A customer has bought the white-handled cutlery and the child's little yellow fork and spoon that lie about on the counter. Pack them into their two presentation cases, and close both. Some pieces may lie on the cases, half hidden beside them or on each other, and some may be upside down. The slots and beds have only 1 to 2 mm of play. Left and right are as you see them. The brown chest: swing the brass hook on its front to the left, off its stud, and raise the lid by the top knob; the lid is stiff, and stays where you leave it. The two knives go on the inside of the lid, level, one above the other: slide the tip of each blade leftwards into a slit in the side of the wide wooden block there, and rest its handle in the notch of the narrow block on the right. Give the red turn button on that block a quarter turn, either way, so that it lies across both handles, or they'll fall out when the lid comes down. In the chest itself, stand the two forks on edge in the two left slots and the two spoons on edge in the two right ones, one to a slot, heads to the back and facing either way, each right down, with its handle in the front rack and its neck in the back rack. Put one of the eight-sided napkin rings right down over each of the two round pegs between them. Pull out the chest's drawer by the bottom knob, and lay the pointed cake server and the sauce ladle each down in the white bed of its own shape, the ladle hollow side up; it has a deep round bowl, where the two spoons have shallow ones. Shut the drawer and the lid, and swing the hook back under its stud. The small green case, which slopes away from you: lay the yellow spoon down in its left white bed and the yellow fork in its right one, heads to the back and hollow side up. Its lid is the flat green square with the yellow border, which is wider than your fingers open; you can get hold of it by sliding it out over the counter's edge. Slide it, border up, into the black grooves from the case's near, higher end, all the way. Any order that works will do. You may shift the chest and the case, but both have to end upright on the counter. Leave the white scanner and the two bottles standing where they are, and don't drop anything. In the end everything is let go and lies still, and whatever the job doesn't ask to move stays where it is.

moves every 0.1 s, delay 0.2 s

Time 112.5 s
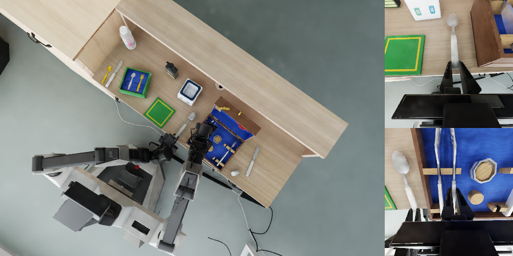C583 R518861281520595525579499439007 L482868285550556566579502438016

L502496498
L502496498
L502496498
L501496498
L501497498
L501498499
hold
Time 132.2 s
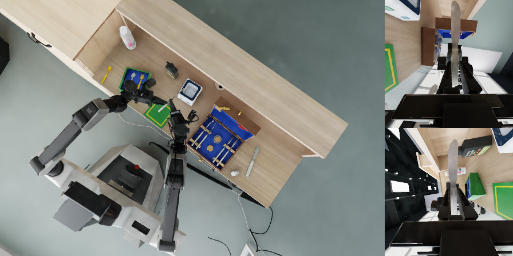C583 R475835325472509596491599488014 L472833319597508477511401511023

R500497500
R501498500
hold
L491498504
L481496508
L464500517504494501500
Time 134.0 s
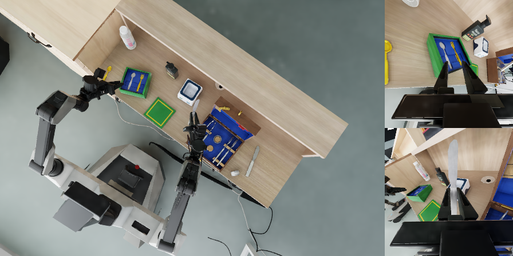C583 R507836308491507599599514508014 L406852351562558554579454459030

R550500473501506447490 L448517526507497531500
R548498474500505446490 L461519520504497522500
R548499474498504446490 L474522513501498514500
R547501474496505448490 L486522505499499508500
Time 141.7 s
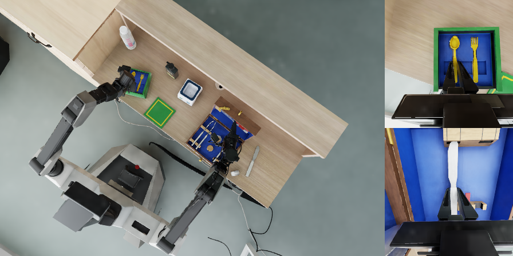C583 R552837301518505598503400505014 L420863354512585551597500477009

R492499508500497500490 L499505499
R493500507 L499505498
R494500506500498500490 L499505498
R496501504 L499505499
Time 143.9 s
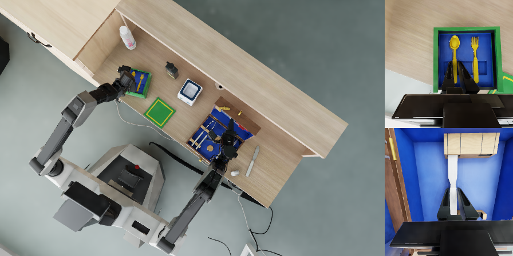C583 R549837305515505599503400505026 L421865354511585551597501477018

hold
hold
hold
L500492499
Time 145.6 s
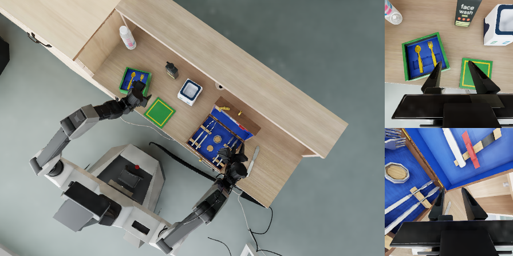C583 R562841269529548583583444504036 L449849333539571559583500444060

R535543454494527534500 L531531478503503498500
R531545458494525532500 L527524484502502498500
R523539469496517522500 L520512490502501497500
R516534477498511514500 L515503494502501497500
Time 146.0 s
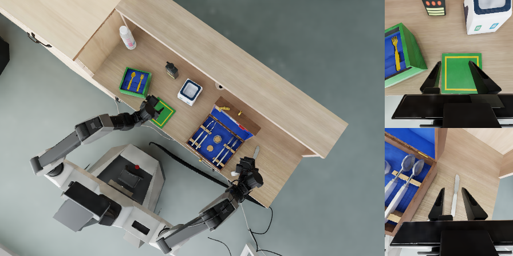C583 R575854253528569567595489471036 L460865323542570558580503439061

R507528487499506508500 L510496499502501497500
R503521495499502503500 L507492501502500497500
R501512499 L506490501501500497500
R501505500 L505491500
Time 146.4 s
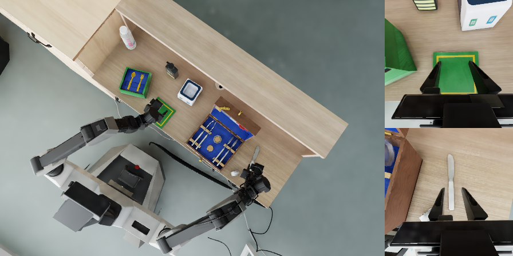C583 R580864247526573563593499463036 L462867321543569558579503439061

L505491501
L505492501
L504494500
L503495500
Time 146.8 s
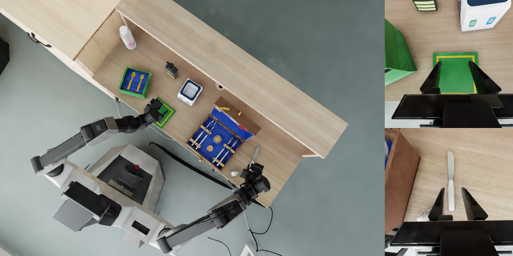C583 R580865247526574563593499463036 L463867322543569558579502439061

L502496500
L501498500
hold
hold
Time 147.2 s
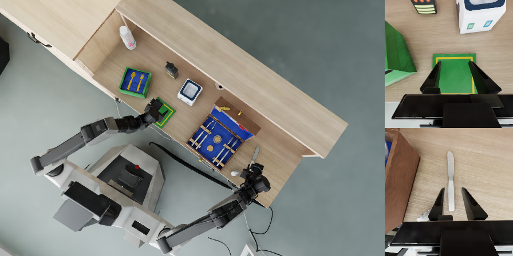C583 R580866247526574563593500462036 L463865322544568559579502439061

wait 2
R499507503 L505504509
R498515506499499499500 L510508517
R497521507 L514511522500499501500
R497523506 L512516525500498502500
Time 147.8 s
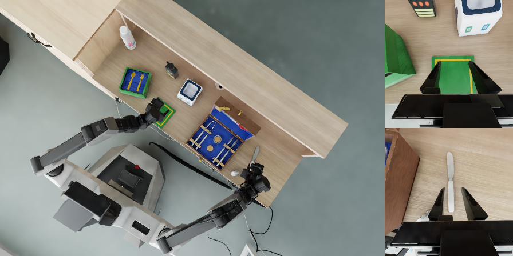C583 R580867248526573563593499462036 L467865323546567559578501438061

R499519505 L509514519
R500515504 L504514511
R500508502 L500514505
R500504500 L498515504
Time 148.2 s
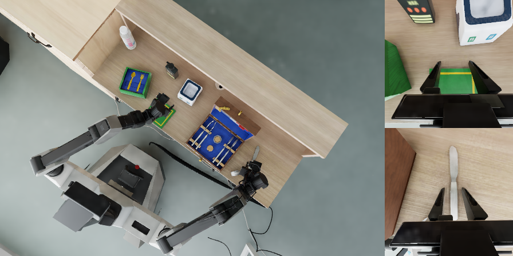C583 R580874250526574563593499463036 L471870330544567559579502439061

R499502500499500500464 L497515504
R499502500499500500464 L497514504
R499502499500500501479 L498508504
R498503499500500501486 L497506503
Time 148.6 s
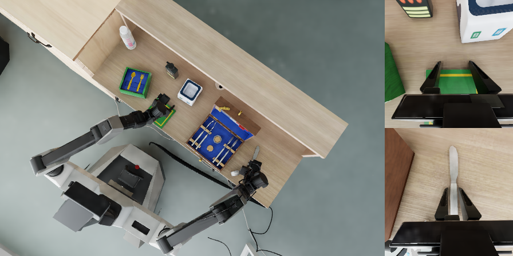C583 R580874250526573563593498463015 L471874330544567560579502439061

R499502499499500500486 L494504496497500503500
R499502499499500500486 L491502490495500504500
L489503487493500506500
L489503488492501507500
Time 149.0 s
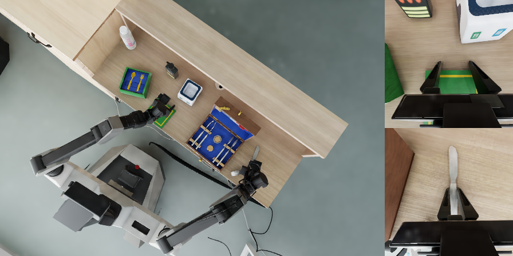C583 R580874251526573563593498463015 L470874329543569558579501439061

R500489498 L490502488493501507500
R501478496500499499490 L489504488493500506500
R502460494505488485490 L490503487493500505500
R503445492510477472490 L489504486493500506500
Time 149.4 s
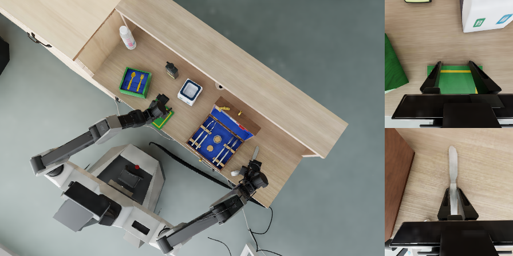C583 R579874249524575561593499464015 L466873325538577551579502439061

R503440488512473465490 L490504487493500506500
R502441486513471461490 L492504489494501505500
R494445497513471461490 L495504493496501503500
R488447508513473461490 L497503497
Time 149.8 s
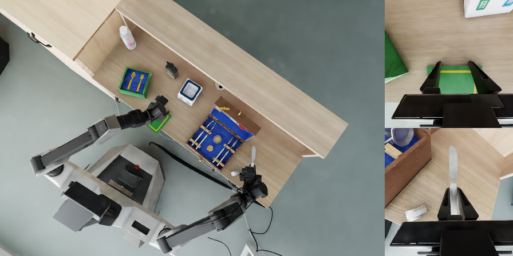C583 R578858248524555580594465496015 L463874321533583545579501439061

R474452532513477464490 L498503498
R465459550512482468490 L498503499
R456465561511482470490 L498503499
R456467562511482470490 L498503499
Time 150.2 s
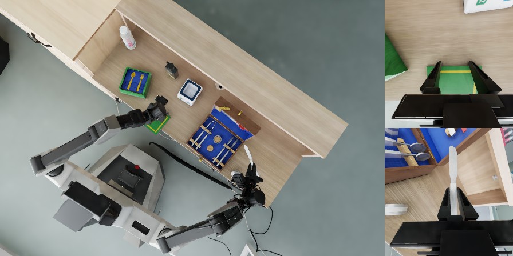C583 R570838256515526595556418514015 L463874320532584543579501438061

R459469557510483472490 L498503499
R462469555510485473490 L498503499
R473476546508488480490 L499502499
R482481539506490486490 L499502499
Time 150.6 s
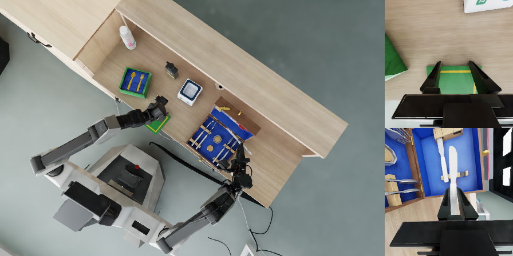C583 R554826278500510600516402509015 L463874320532584543579501438061

R495489526503495492490 L499502500
R504494516502498497490 L499502500
R504497507 L499502500
R502497502 L499502500
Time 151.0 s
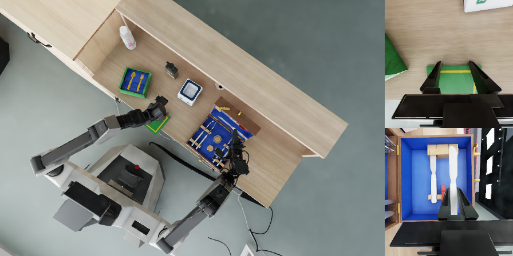C583 R550822289492505600504400506015 L463874320532585542579501438061

R501496500
R501495500 L499502500
R500494500 L499502500
R500494500
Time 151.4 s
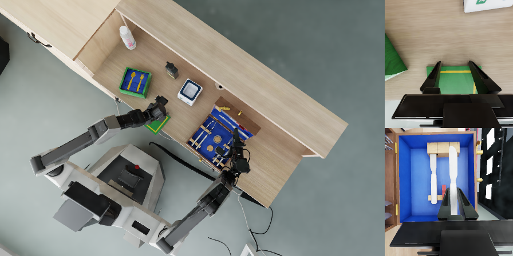C583 R551823290492505600504400506015 L463874320532585542579501438061

R500495500
R500497500
R500498500
hold
hold
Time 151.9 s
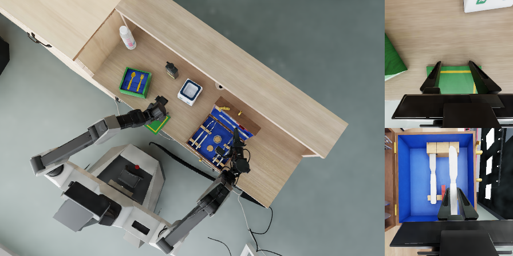C583 R551823290492505600504400505015 L463874320532585542579501438061

R503499503 L501499505502500500500
R505500507500501500490 L503497511504500499500
R506501509 L505490510504499498500
R507503510 L505483509503498498500
R506504510500502500490 L501469501505502500477
R504504510 L500455494508507500477
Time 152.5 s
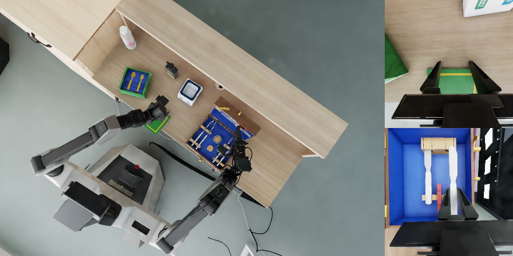C583 R553821293493504600503400504015 L463874321532584544579503438061

R500504506 L493458482521518505487
R500504502 L490468470534527510500
R500503500 L480482458538529518500
L473489453541528523500
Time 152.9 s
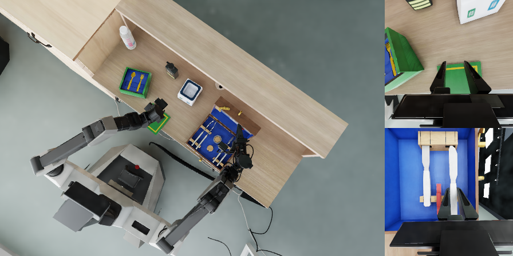C583 R554822295494504600502400504015 L461863318535573558564527428038

L472487452540524524500
L474486452538519524500
L476493454535513525500
L476502454532509525500
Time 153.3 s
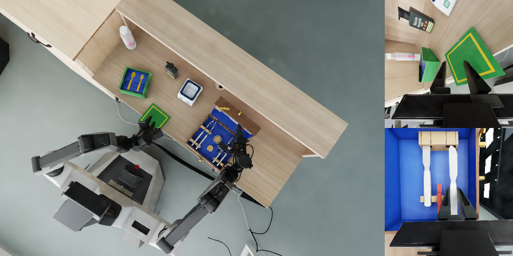C583 R554822295495504600503400504015 L449861300534547582515583446038

L484518465521506518500
L493527478511503509500
L498518492506500503500
L501508496504499499500
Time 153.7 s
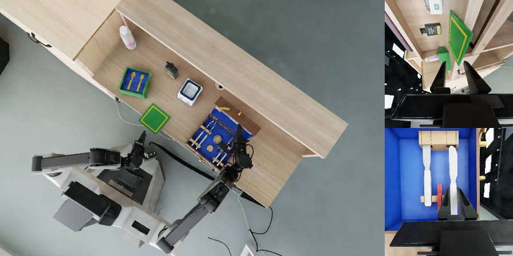C583 R554822295495504600503400504015 L441869286531528591482595476038

L505497498502499497500
L507492498500500496500
L507490500500500496500
L506490500500499496500
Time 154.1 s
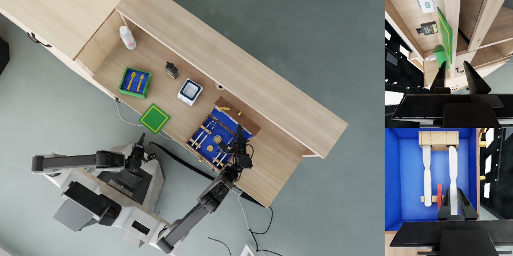C583 R554822295495504600503400504015 L439873285529527592479595479038

L506490500500499496500
L507490500501500496500
L506492500501500497500
L503496500
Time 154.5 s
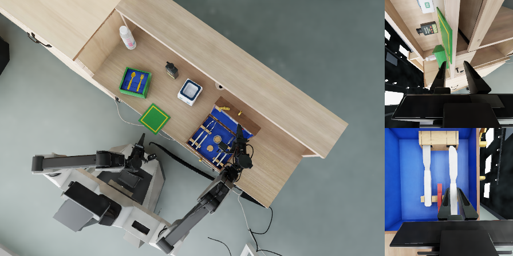C583 R554822295495504600503400504015 L440872285529526592481596479038

L501498500
hold
hold
hold
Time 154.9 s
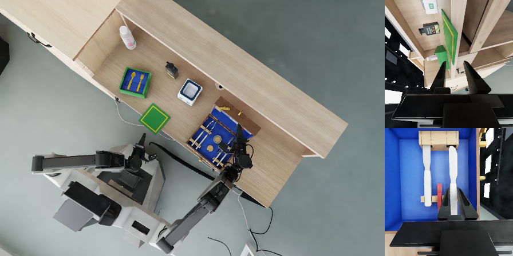C583 R554822295495504600503400504015 L441871285530525592482596479038

R500500502 L502502509
R500501504499500501490 L505504518
R501501505 L506505526499500499500
R502500504 L504507529
R503500503 L504507526
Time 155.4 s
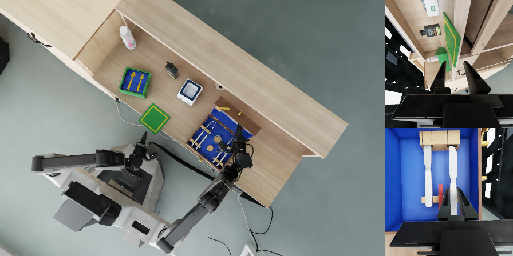C583 R554823296495505600504400505015 L443871290532525591483596479038

R502500503 L503508523
R502500502 L503507518
L502506515
L501504509
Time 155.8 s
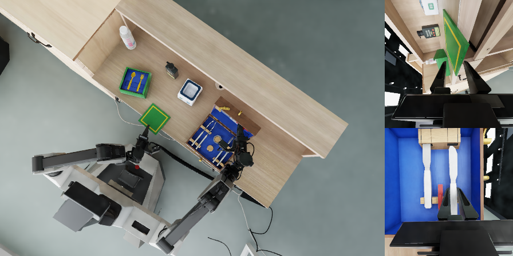C583 R555823297495505600504400505015 L445873298531525592483596479038

L499503505
L499497503500500500474
L500491503500500500474
L500487504500500500486
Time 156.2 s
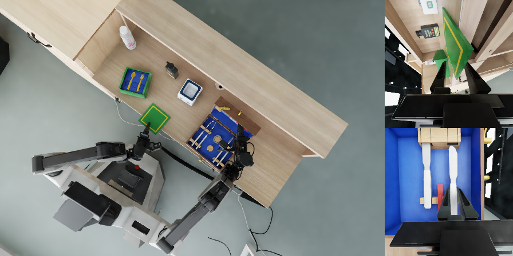C583 R555823297495505600504400505015 L446874300531525592483596479026

L501483505
L500485504
L499489504
L499494503
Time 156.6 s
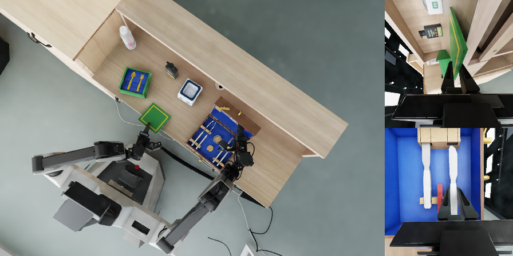C583 R555823297495505600504400505015 L447868300531525592484596479012

L499498503
L498500503500499501487
L498500502500500501487
L499500502500500500495
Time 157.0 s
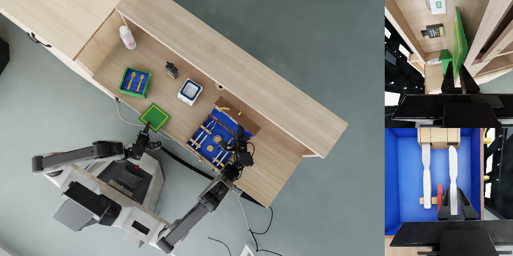C583 R555823297495505600504400505015 L447867300531525592483596479005

L499499503500499500495
L499499502500499500495
L500490500
L500481498
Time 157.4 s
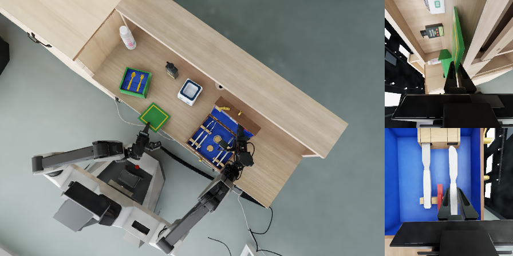C583 R555823297495505600504400505015 L446867301531526592482596479005

L501477498
L501481498
L501492497
L501498497
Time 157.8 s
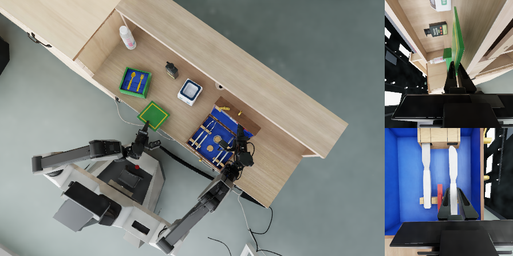C583 R555823297495505600504400505015 L446860301530526592482596479005

L500500497
L501500497
L501500497
L501500498
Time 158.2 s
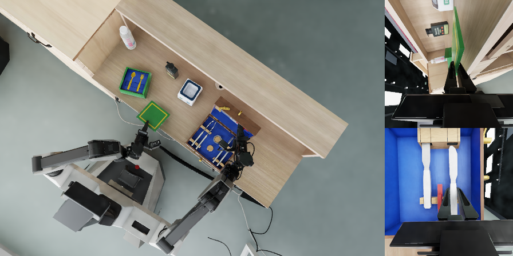C583 R555823297495505600504400505015 L446860301530526592482596479005

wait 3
R498500501
R497500502
R496500503
R496500504
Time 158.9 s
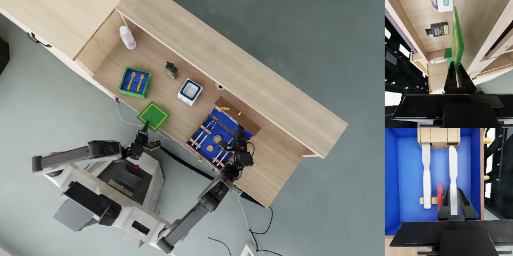C583 R555823297495505600504400505015 L446860301530526592482596479005

R496500504
R496500503
R496500503
R496500503
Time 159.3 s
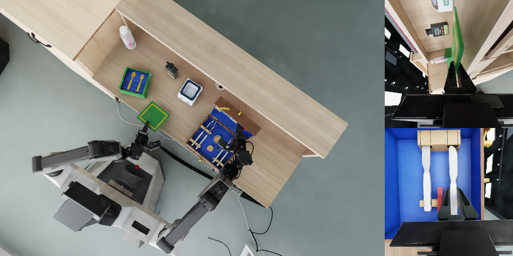C583 R554823298495505600504400505015 L446860301530526592482596479005

R494500504
R493500505
R493500507500498500490
R493499508500497500490
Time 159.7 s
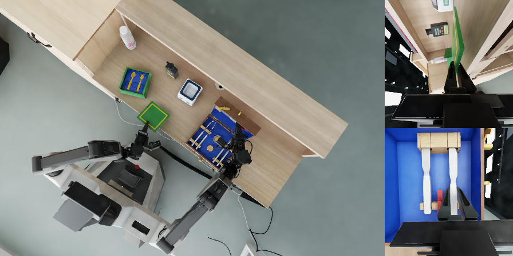C583 R552823300495505600504400505015 L446860301530526592482596479005

R494500507
R493500506500498499490
R495500504
R497500502
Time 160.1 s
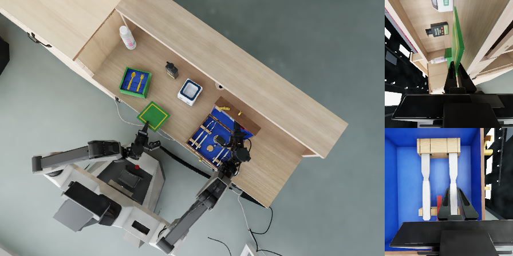C583 R550823302493505600503400505015 L446860301530526592482596479005

hold
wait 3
R499500500500500500515
R500500500500500500515
R500500500500500500512
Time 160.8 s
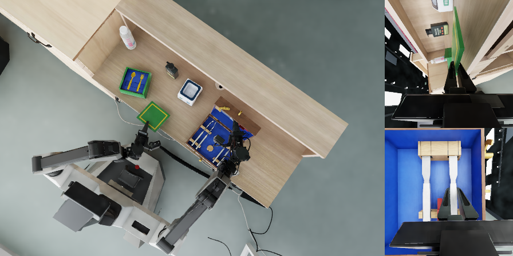C583 R550823303492505600503400505017 L446860301530526592482596479005

hold
hold
hold
hold
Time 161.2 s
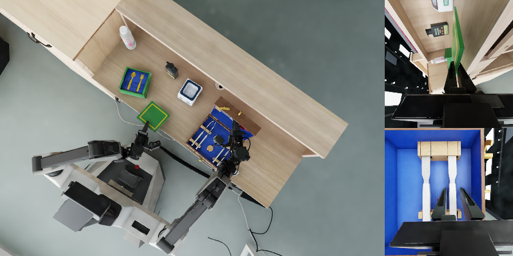C583 R550823303492505600503400505029 L446860301530526592482596479005

R497498496
R494496491
R492496479500503500500
R492492470501506499500
R498498469498519499500
R505503472496532499500
